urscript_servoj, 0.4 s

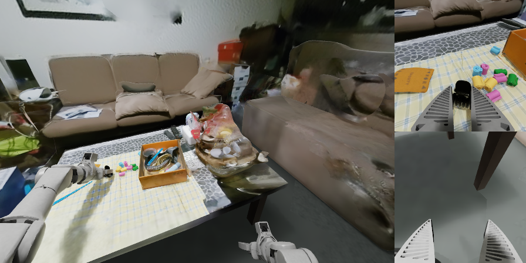R joints -69 -1 1 -103 -1 -54 1, 422 -243 -159, 50 -1 -86, 0 -100 2, 119. L joints 21 34 1 -48 -13 31 -22, 716 542 38, 75 5 -66, 4 -100 -3, 40. Base. Camera 37 25 695, 86 0 -50, 0 -100 0
servoj([-1.1956, -0.0096, 0.0128, -1.7899, -0.0189, -0.9387, 0.0174]) # right
rq_move(2) # right
servoj([0.3712, 0.5887, 0.0091, -0.8422, -0.2325, 0.5373, -0.3852]) # left
rq_move(169) # left
set_base([0.000, 0.000, 0.0000])

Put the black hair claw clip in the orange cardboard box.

servoj([0.3860, 0.5998, -0.0014, -0.9061, -0.2322, 0.5842, -0.3855]) # left
rq_move(255) # left
set_base([0.000, 0.000, -0.0001])
